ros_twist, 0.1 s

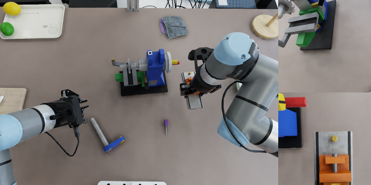R 440 -235 123, 0 -1 -100, 9 -100 1, 57. L 400 181 125, 45 -35 -82, -89 -20 -40, 18. Camera 211 -16 774, 34 -2 -94, 0 -100 1

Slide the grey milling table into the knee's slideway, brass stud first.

right_twist: {linear: {x: -0.224, y: 0.271, z: -0.056}, angular: {x: 0.00, y: 0.00, z: 0.00}}
right_gripper: {position: 0.016}
left_twist: {linear: {x: 0.000, y: 0.000, z: 0.000}, angular: {x: 0.00, y: 0.00, z: 0.00}}
left_gripper: {position: 0.019}
